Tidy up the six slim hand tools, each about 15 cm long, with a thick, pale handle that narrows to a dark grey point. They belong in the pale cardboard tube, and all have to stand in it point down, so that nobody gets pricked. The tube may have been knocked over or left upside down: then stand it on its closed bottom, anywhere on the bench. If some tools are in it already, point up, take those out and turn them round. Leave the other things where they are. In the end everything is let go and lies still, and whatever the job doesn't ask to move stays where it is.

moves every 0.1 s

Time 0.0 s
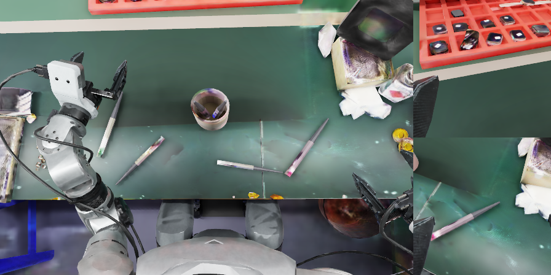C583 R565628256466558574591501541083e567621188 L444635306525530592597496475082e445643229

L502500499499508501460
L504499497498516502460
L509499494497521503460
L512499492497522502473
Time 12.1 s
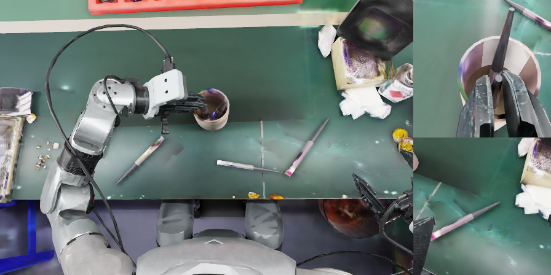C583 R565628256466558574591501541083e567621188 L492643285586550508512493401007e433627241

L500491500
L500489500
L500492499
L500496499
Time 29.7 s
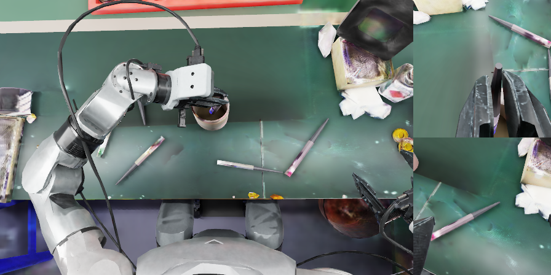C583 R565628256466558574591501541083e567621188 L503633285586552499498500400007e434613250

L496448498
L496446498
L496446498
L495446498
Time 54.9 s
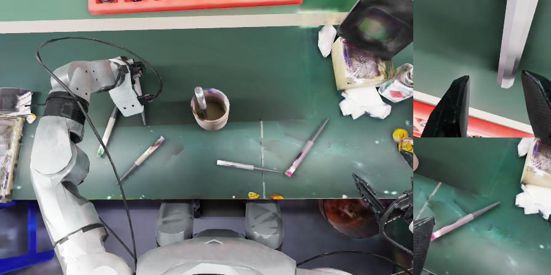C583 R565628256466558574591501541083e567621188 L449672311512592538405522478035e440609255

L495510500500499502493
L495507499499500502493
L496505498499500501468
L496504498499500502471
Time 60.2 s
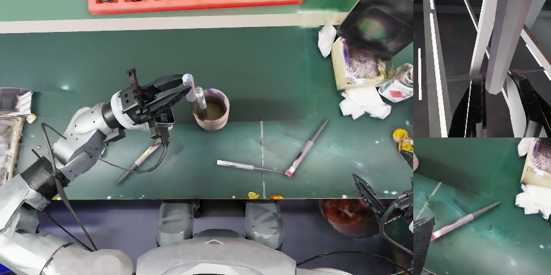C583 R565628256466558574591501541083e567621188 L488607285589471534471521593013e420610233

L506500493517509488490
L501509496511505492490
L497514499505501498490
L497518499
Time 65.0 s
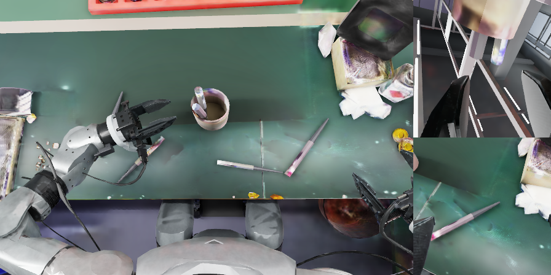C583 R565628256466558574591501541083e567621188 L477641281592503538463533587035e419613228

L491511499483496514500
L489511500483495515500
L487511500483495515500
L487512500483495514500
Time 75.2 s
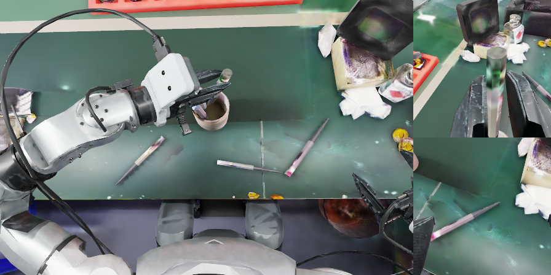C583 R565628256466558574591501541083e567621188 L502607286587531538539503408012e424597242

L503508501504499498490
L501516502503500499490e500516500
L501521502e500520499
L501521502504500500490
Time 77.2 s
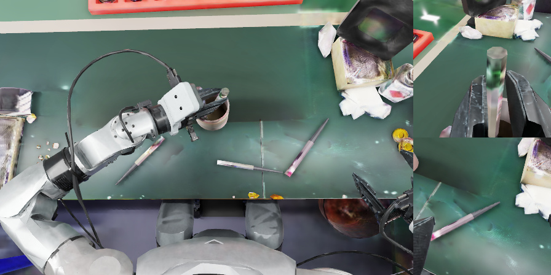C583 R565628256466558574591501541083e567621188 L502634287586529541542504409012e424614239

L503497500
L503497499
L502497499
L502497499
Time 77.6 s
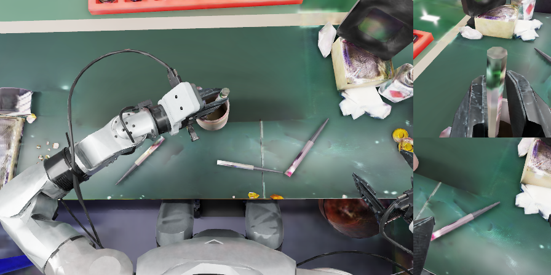C583 R565628256466558574591501541083e567621188 L502634287587529541541504409012e425614239

L502497499
L502498499
L501498499
hold
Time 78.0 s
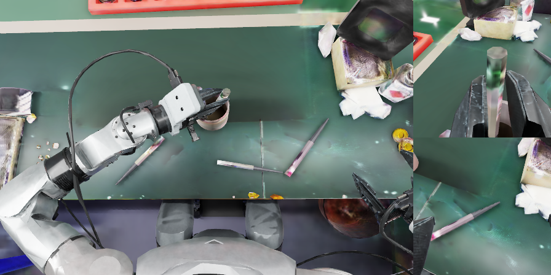C583 R565628256466558574591501541083e567621188 L502634287587528541541505409012e425614240

hold
hold
hold
hold
L500500500500500500514
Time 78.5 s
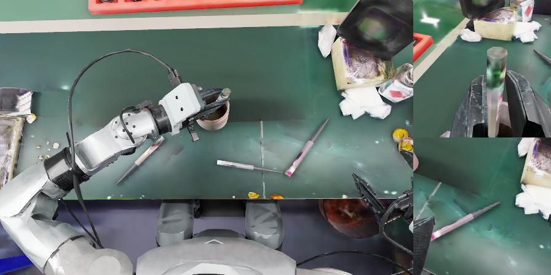C583 R565628256466558574591501541083e567621188 L502634287587528541541505409013e425614240

L500500500500500500512
L500500500500500500508
hold
hold
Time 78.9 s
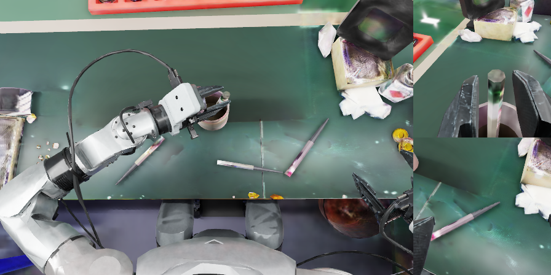C583 R565628256466558574591501541083e567621188 L502633287587528541541505409022e424614239

hold
L492495496
L483489492
L479482482498504506514
L481478473495508511514
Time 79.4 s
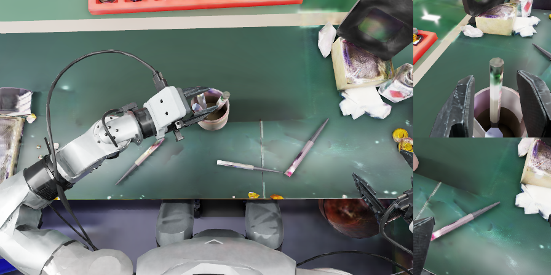C583 R565628256466558574591501541083e567621188 L495629284586533539539509408031e421608235

L491484465494510516508
L501492460493510517500
L511505458493509518500
L512515460494508519500
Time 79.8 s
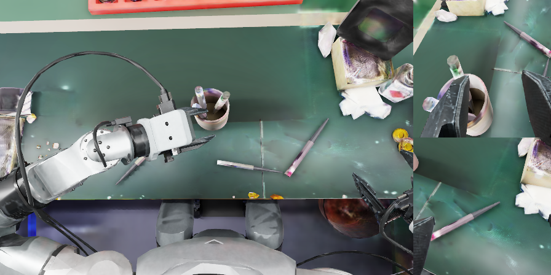C583 R565628256466558574591501541083e567621188 L496625272583549528526512404036e419598233

L508516473495505513500
L505523478496504513500
L507529479496504515500
L506526482497504513500
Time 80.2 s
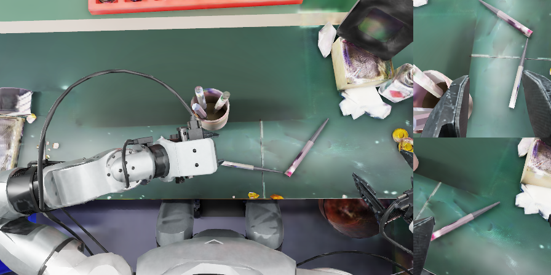C583 R565628256466558574591501541083e567621188 L500631261575564519513514402036e423598240

L501532486498504514500
L499538489499504514500
L500536491500505513500
L497538497501505513500e514520515
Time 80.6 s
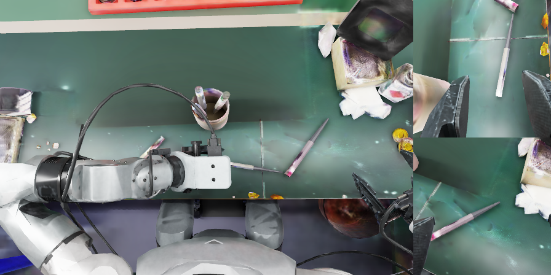C583 R565628256466558574591501541083e567621188 L502641256567573515505515401036e427601247

L495539499501505513500e514521512
L495537501502505513500
L494527503502503510500
L495523502501503508500
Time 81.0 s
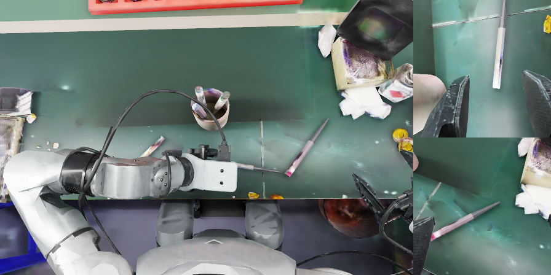C583 R565628256466558574591501541083e567621188 L501652255559580512496517402036e432608250

L496521502501503507500
L497519502501503507500
L497517502501503506500
L497515501501502505500
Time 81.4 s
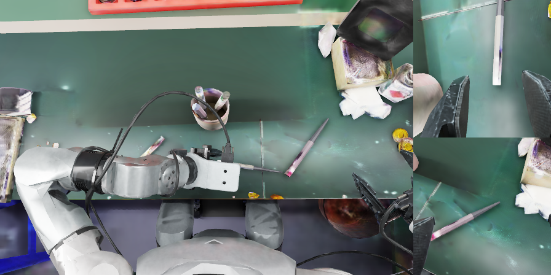C583 R565628256466558574591501541083e567621188 L501657256554583511490519402036e434610251

L497513501501502505500
L498513500500502504500
L497513501500502505500
L498511501501502504500
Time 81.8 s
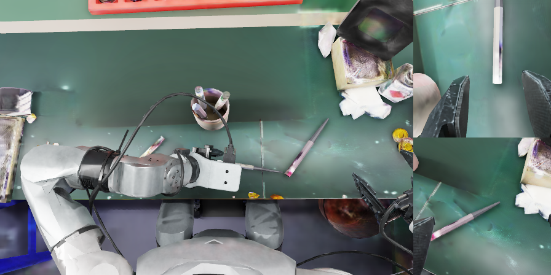C583 R565628256466558574591501541083e567621188 L501661256551585510487519403036e435611252

L498508500500501503500
L498505501
L498504501
L498503500
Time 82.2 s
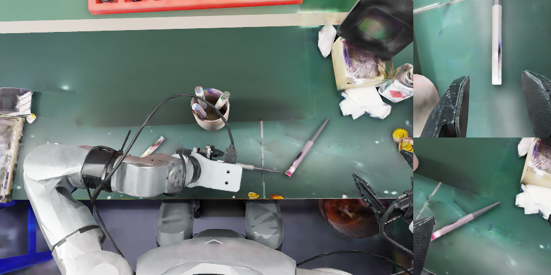C583 R565628256466558574591501541083e567621188 L501662256551586510486519403036e436611252

L498503500
L498503500
L498502501
hold
hold
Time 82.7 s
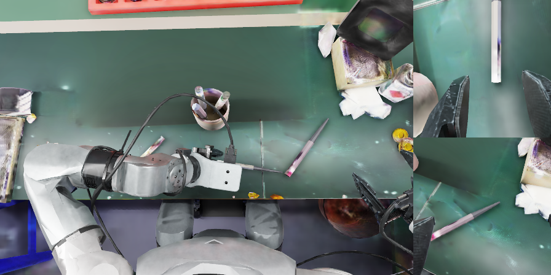C583 R565628256466558574591501541083e567621188 L500662256550586509486519403036e436611253

hold
hold
L503510501
L506521503
L507525503
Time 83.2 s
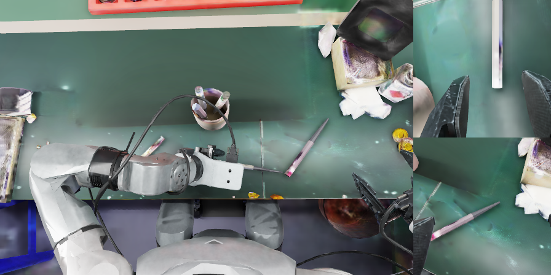C583 R565628256466558574591501541083e567621188 L501667256549586510486519403036e437614253

L505522502
L503516501
L503513500
L502508499500500499492
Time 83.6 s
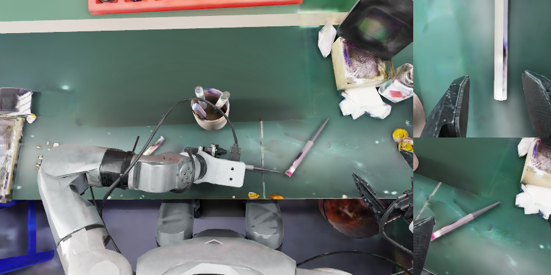C583 R565628256466558574591501541083e567621188 L502672257549587510486519403036e439617252

L501504498500500499492
L501501498500501499467
L501501498500500500471
L501500498499500500486
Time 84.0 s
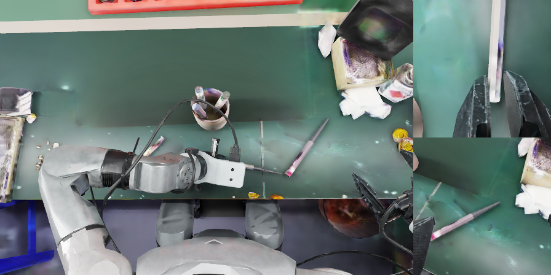C583 R565628256466558574591501541083e567621188 L503673257550586510486520403009e439617252

L500500498499500500492
L500500498499500500492
L500500498499500500492
L500493499
L500485499
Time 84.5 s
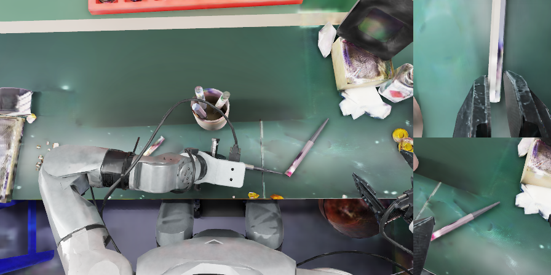C583 R565628256466558574591501541083e567621188 L502672257549587510486519403009e439617252

L501472499
L501462499
L501473499
L500487498
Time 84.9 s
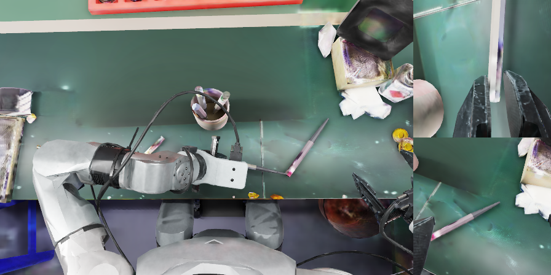C583 R565628256466558574591501541083e567621188 L503662257549586510486519403009e439612254

L500497500
L501498501
L501499502
L501499502
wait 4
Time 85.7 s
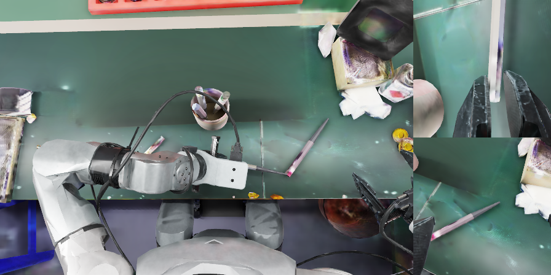C583 R565628256466558574591501541083e567621188 L503662257549586510486519403009e439612254

hold
L500496500506506501492
L501491501512511503492
L501486501515516505492
L501485501515516506492
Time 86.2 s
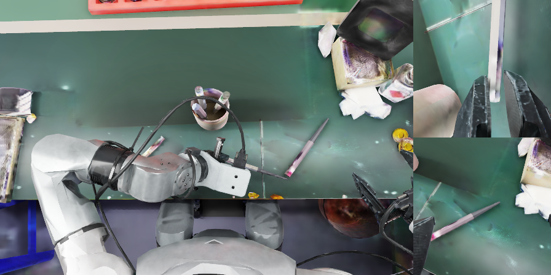C583 R565628256466558574591501541083e567621188 L504658258548586515473531409009e441607256

L501481503514516507492
L502478503513516507492
L501474506513516508492
L501473507513516509492
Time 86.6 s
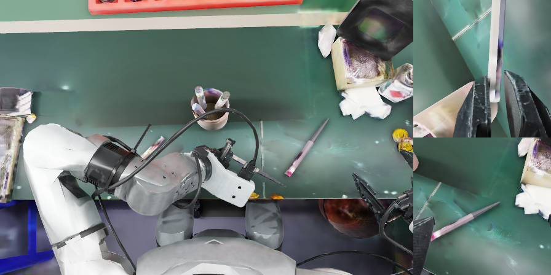C583 R565628256466558574591501541083e567621188 L504650259545587520455542421009e444598259

L501470509512516510492
L501468511512515511492
L500466513511514511492
L499465516511513512492
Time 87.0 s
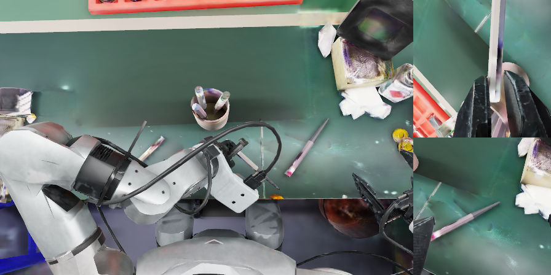C583 R565628256466558574591501541083e567621188 L505636263538589526432546443009e447581256

L497465519511513512492
L497464520512513513492
L495465522512512514492
L494464523513511514492
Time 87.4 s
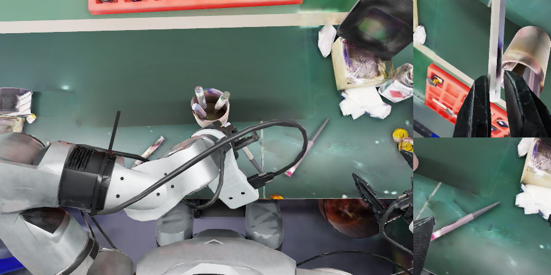C583 R565628256466558574591501541083e567621188 L504623269529590534416541463009e446571251

L492466525513509514492
L491466526514509514492
L490469527515508515492
L489471527515507515492
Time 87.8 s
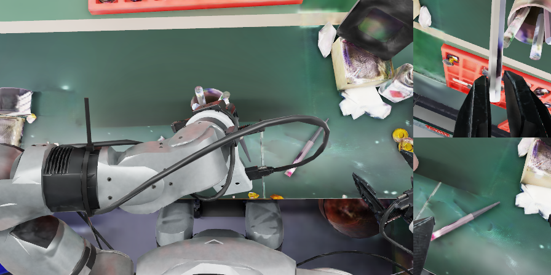C583 R565628256466558574591501541083e567621188 L502612276519587546406530482009e447566247

L488475526516506514492
L487477525516506514492
L487482524517505514492
L488485523517504514492
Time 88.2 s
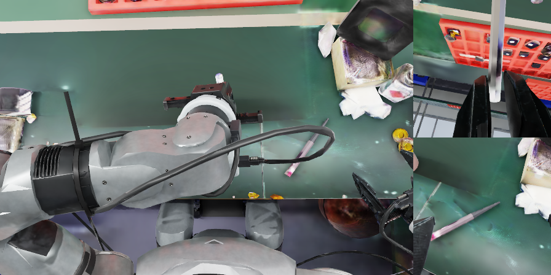C583 R565628256466558574591501541083e567621188 L499605282512580559402518495009e448564245

L489490520518504513492
L490493519519504512492
L491502515518504511492
L492507513517503509492
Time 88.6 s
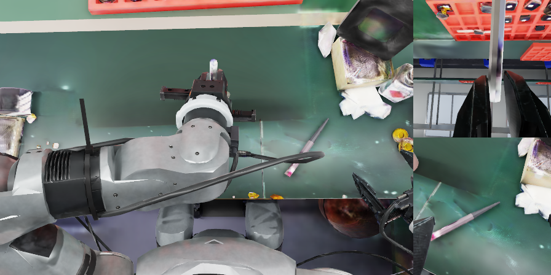C583 R565628256466558574591501541083e567621188 L496604288505565576400501506009e449563245

L495512509511501505492
L496515507505499501492
L497518506
L497520505
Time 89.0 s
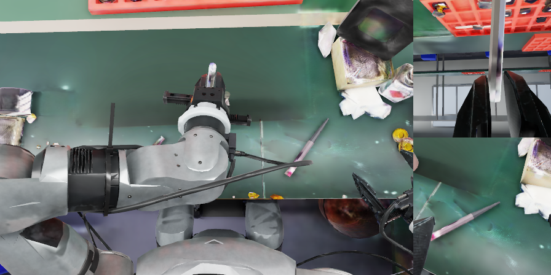C583 R565628256466558574591501541083e567621188 L496610288504561579400498507009e450565248

L497524505
L497526505
L497529505
L497530505502498499492
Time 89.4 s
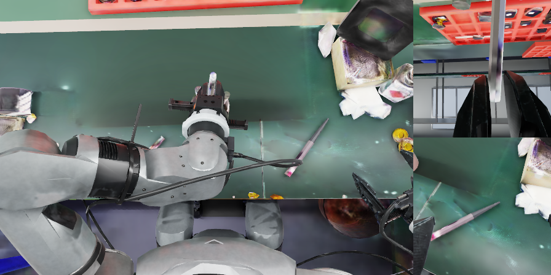C583 R565628256466558574591501541083e567621188 L496621288504562579400498507009e453570252

L497518505502498499492
L497515505503498499492
L497516504
L497519504
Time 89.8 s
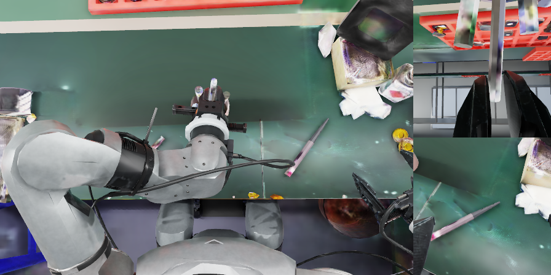C583 R565628256466558574591501541083e567621188 L496628288505561579400499507009e456574256

L497511504
L497509504
L497508504
L497509504
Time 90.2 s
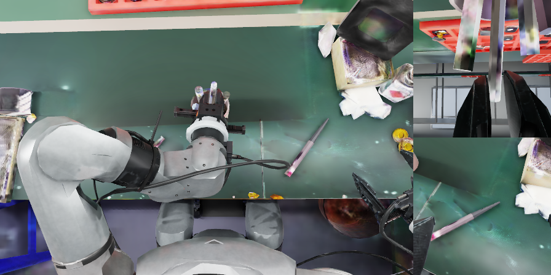C583 R565628256466558574591501541083e567621188 L496632288505561579400499507009e458577258

L497508504
L497508504
L497507504
L497506504
